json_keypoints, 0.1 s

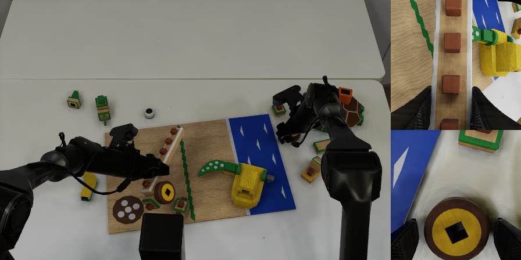R 519 -252 16, 20 14 -97, 57 -82 0, 65. L 319 84 120, 28 -67 -68, -21 -74 64, 31. Camera -239 -34 1082, 58 3 -82, 6 -100 0
{"right": {"points": [494.6, -269.8, 131.9, 494.8, -217.4, 15.9, 542.9, -287.5, 15.5]}, "left": {"points": [285.3, 164.7, 202.3, 314.0, 65.2, 136.5, 324.7, 103.1, 103.8]}}

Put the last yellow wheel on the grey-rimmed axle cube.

{"right": {"points": [494.8, -268.8, 132.4, 497.5, -218.0, 16.5, 543.2, -284.5, 16.4]}, "left": {"points": [285.3, 164.6, 202.2, 317.2, 76.6, 126.4, 321.4, 91.4, 113.6]}}
